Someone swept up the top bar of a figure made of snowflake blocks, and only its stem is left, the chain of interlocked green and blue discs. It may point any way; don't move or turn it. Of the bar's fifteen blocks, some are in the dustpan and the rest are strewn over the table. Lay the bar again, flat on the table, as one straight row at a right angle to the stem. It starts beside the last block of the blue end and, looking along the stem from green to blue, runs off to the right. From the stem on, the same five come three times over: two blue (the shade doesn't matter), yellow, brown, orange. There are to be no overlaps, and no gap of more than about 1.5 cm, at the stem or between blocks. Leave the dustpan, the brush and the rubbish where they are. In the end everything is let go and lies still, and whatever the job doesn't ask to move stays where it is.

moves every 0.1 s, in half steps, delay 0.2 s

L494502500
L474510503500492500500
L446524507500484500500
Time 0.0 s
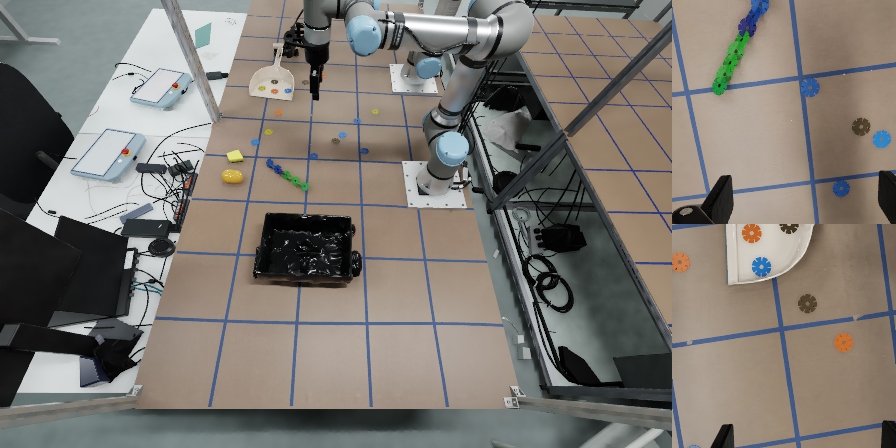C561 R491663592491599506514495599088 L489661464500600503509497600088

L410540514500472498500
L374560521498462498500
L343584529498452498500
L317610538498444498500
L299638548498436498500
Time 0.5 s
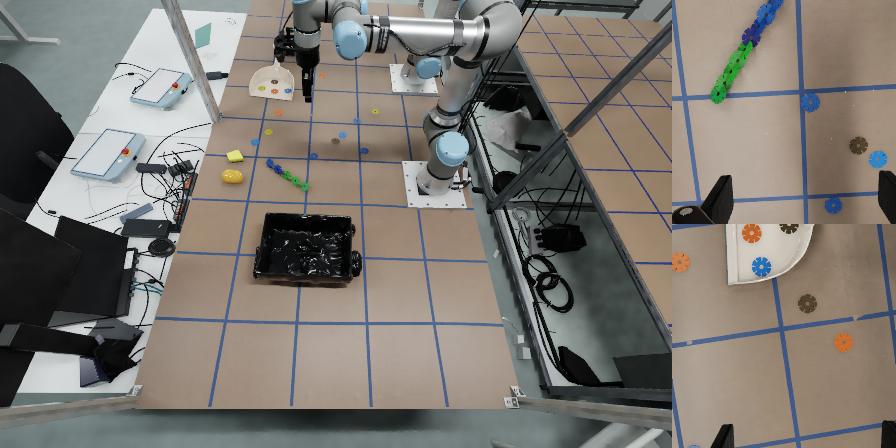C561 R491663592491599506514495599088 L482664465500600503502497600088

L287666559498430498500
L335636548498446498500
L337656556498442500500
L339676562498440500500
L334706574496434500500
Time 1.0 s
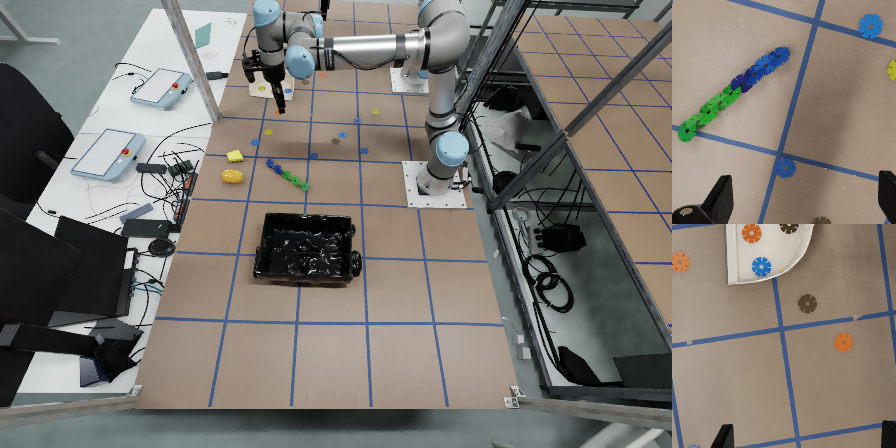C561 R491663592491599506514495599088 L451684472501600502468499595088

L369668561498448500500
L375684565498446500500
L385694569498446500500
L392708572498444500500
L402712572498444502500
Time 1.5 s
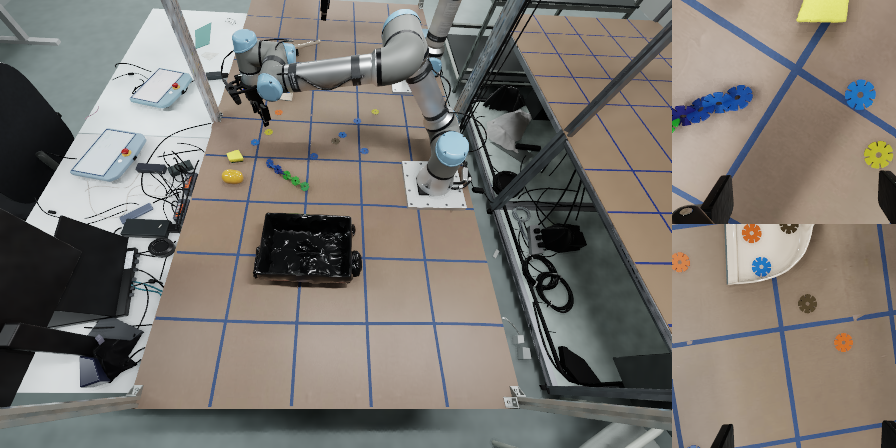C561 R491663592491599506514495599088 L430711482501600501442500581088

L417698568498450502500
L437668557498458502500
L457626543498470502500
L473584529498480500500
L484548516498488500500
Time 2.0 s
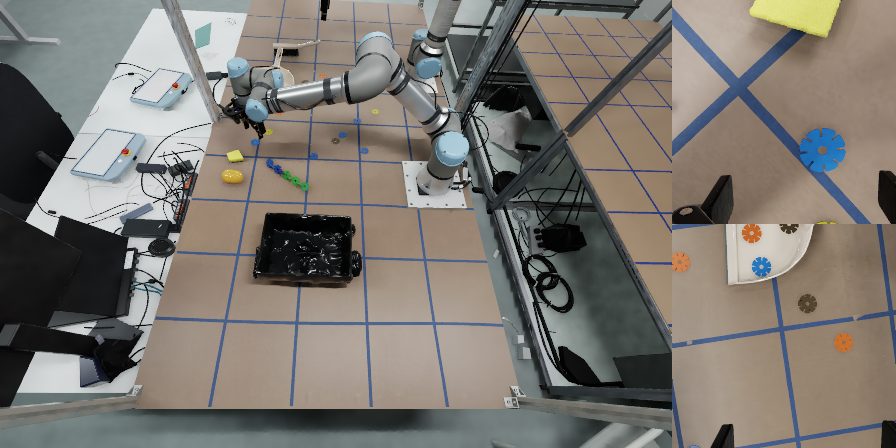C561 R491663592491599506514495599088 L416740492500600500422500563088

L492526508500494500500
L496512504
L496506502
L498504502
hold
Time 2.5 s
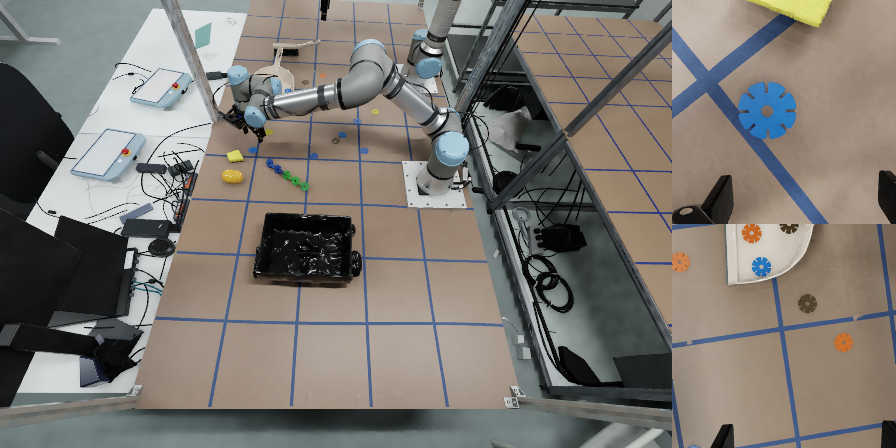C561 R491663592491599506514495599088 L413748494500600499418501557088

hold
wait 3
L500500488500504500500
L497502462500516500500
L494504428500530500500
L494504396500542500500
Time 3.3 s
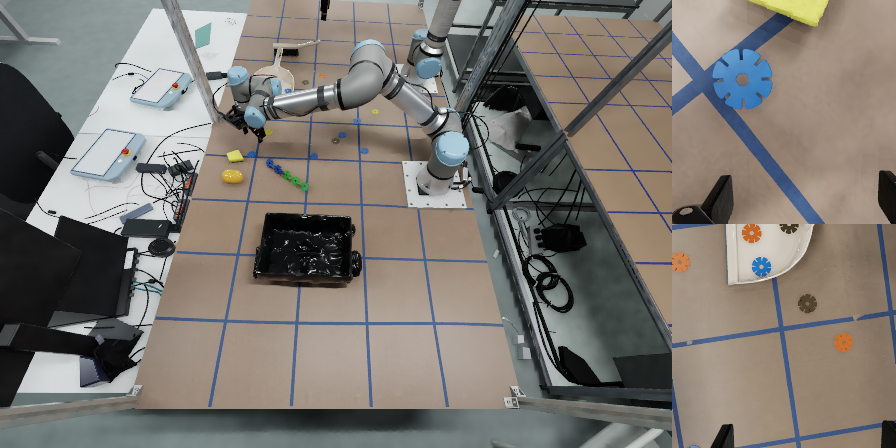C561 R491663592491599506514495599088 L413748494500600500418500558088

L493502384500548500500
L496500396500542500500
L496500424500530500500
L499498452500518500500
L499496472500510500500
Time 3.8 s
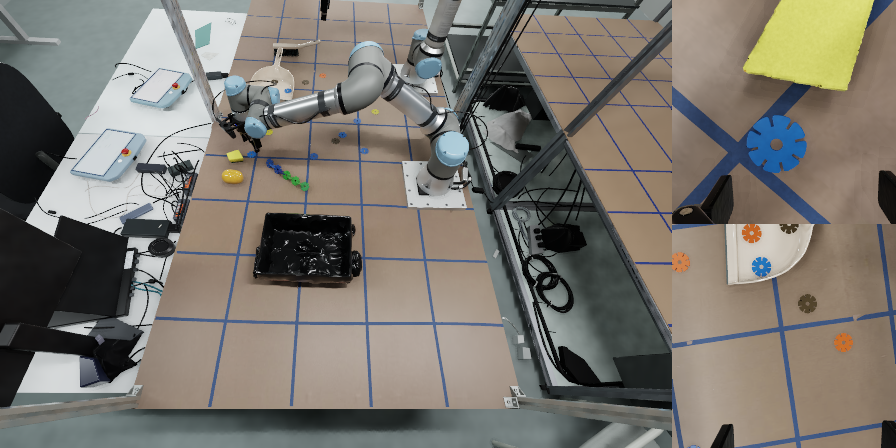C561 R491663592491599506514495599088 L412750482500600500430500571088

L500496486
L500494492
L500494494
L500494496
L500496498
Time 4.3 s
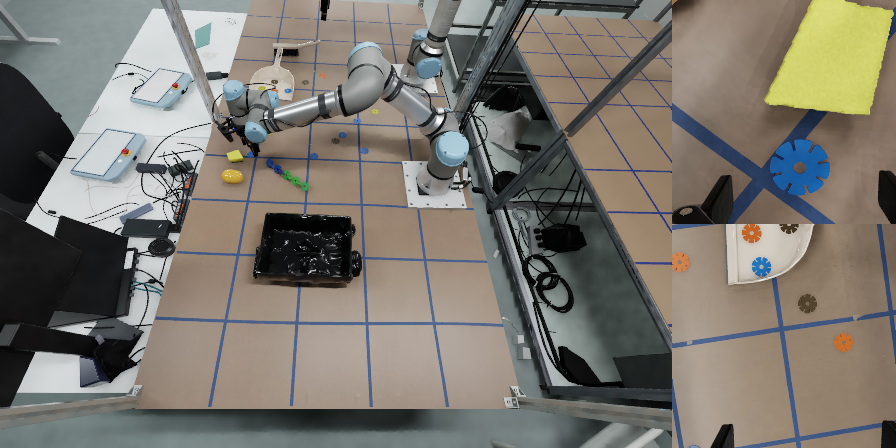C561 R491663592491599506514495599088 L412750477501600500436501577088

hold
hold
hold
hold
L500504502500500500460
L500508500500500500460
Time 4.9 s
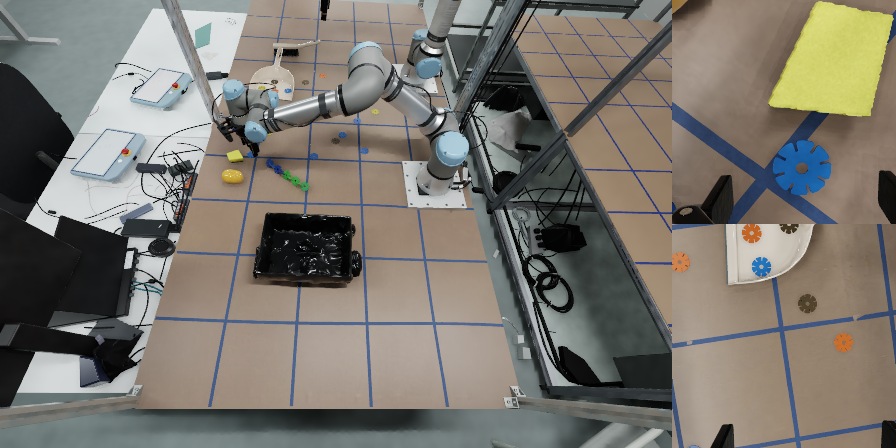C561 R491663592491599506514495599088 L412749476500600500436500577088

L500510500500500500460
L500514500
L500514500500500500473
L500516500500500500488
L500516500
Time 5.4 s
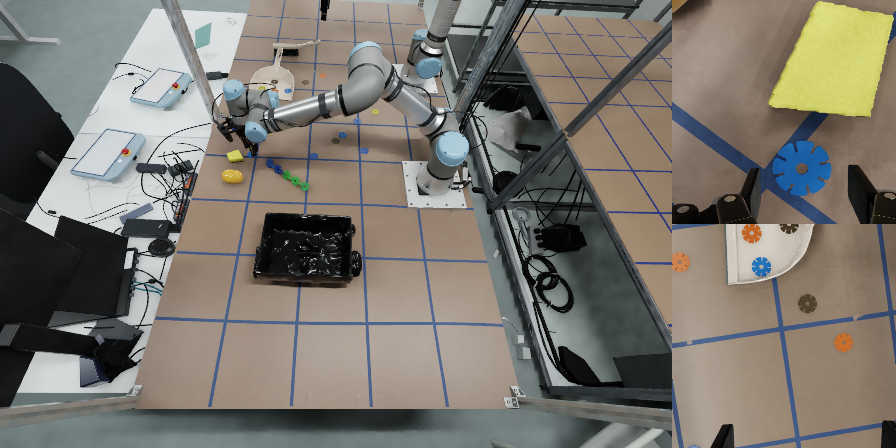C561 R491663592491599506514495599088 L412749476500600500436500577052

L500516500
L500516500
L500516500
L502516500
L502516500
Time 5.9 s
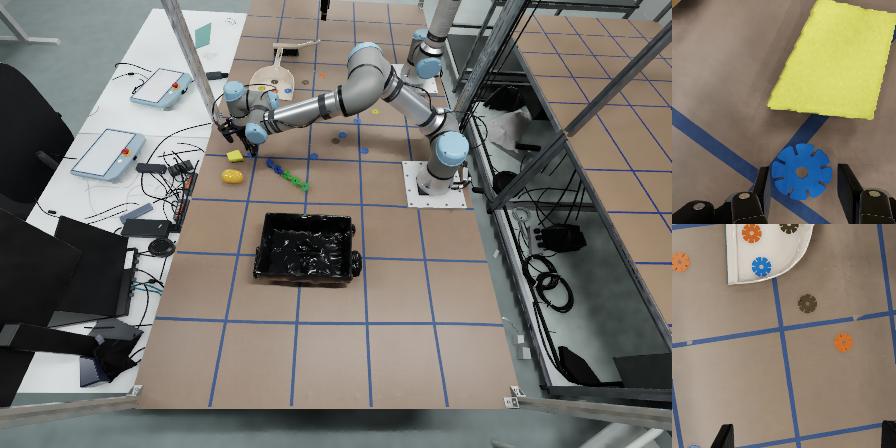C561 R491663592491599506514495599088 L412751476500600500436500577045

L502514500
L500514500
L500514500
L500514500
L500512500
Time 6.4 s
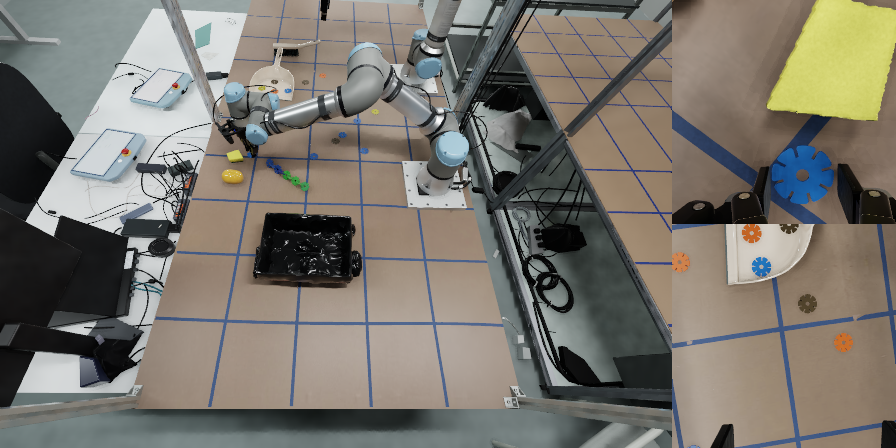C561 R491663592491599506514495599088 L412752476500600500436500577045

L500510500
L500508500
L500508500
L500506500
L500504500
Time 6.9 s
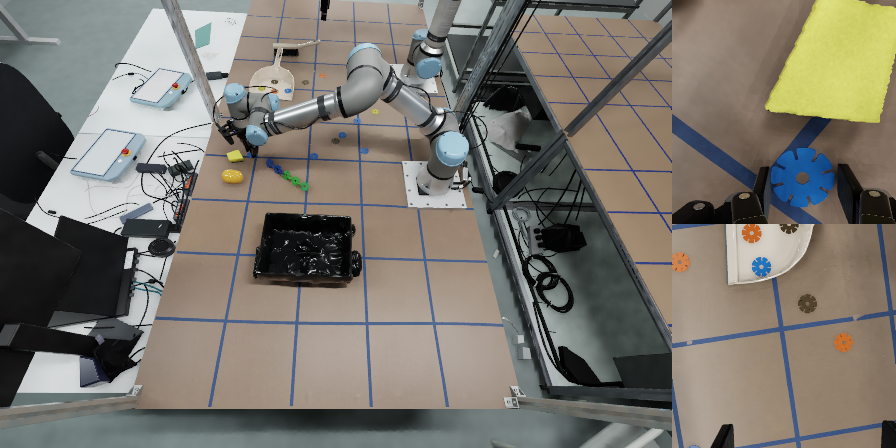C561 R491663592491599506514495599088 L412753476500600500436500577045

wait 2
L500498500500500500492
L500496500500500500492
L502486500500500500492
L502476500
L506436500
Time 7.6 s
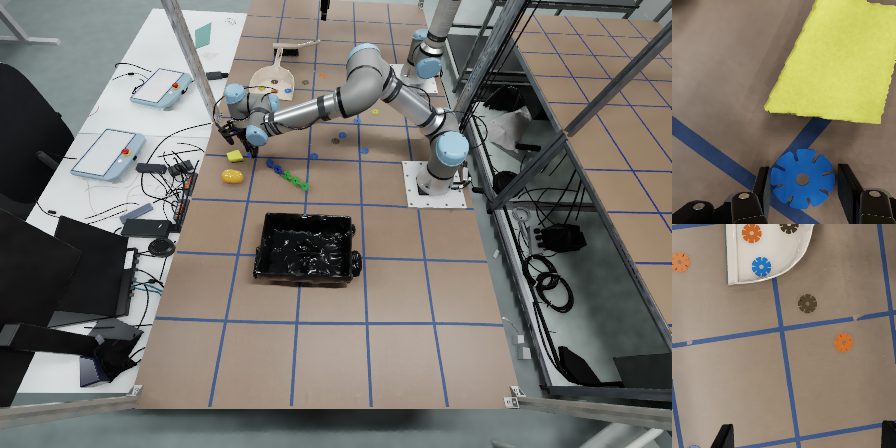C561 R491663592491599506514495599088 L412753476500600500436500577042

L506398500
L502402500
L500420500
L500448500
L498468500
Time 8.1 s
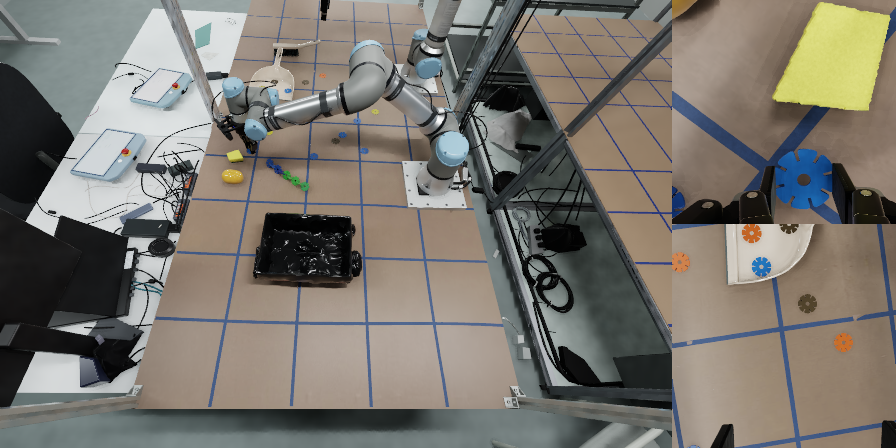C561 R491663592491599506514495599088 L413747476501600500436501577038

L498480500
L498486500
L498488500
L498492500
L500496500
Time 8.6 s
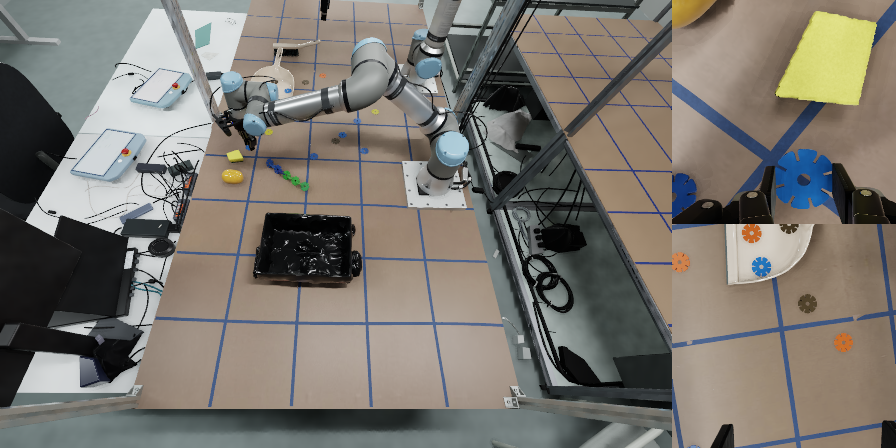C561 R491663592491599506514495599088 L413741476500600500436501577038

hold
hold
hold
L500504500
L500504500
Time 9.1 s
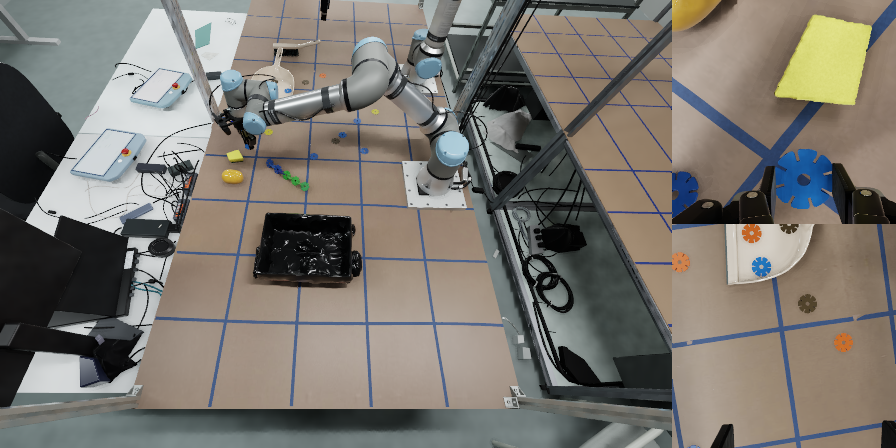C561 R491663592491599506514495599088 L412740476500600500436500577038

L500504500
L500504500
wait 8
L506498498500498500500
L524500493500492500500
L552502485500484500500
L582502478500476500500
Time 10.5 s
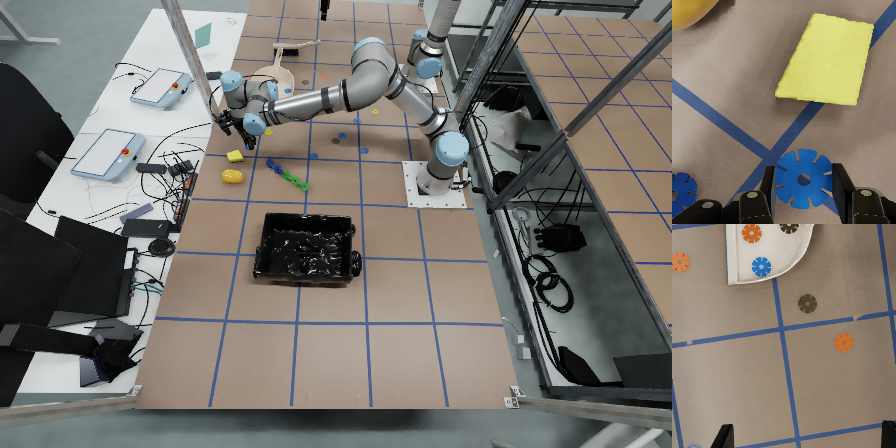C561 R491663592491599506514495599088 L412741476500600500436500577038

L611502472498468500500
L633506469498464500500
L641508469498464502500
L635508471500466502500
L610506478500474502500
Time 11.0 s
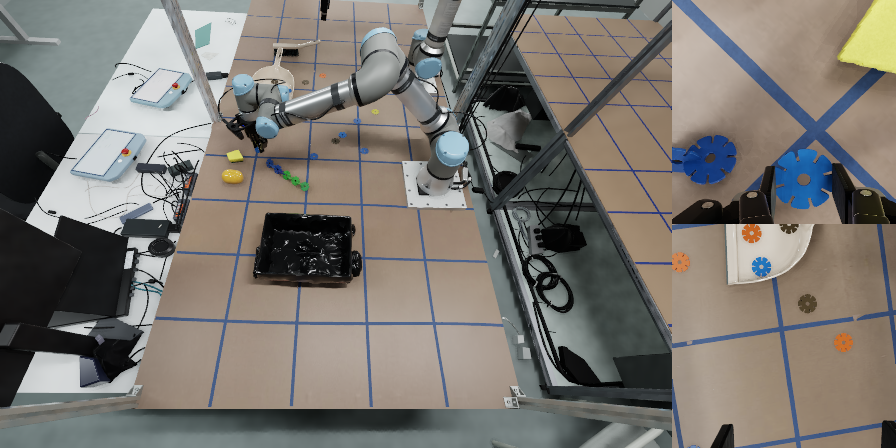C561 R491663592491599506514495599088 L425742473501600499426501568038

L576502484500482502500
L546500491500490500500
L524498495
L512498498
L506496498
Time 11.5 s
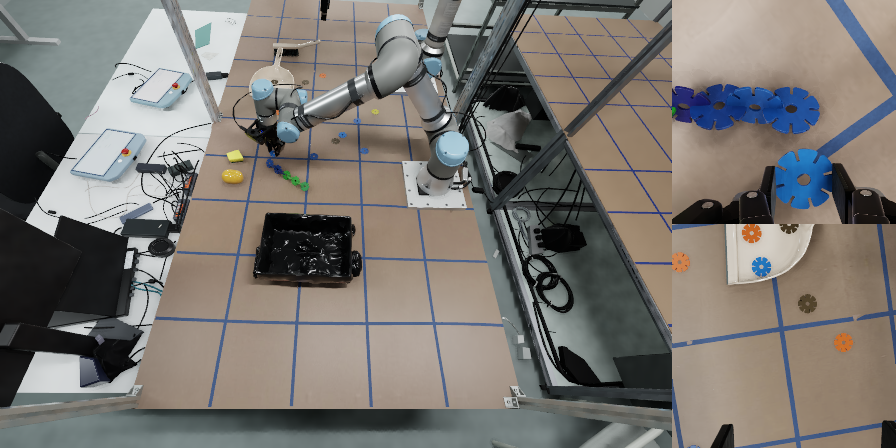C561 R491663592491599506514495599088 L440743470500600499419501558038

L502496498
L500496498
hold
hold
hold
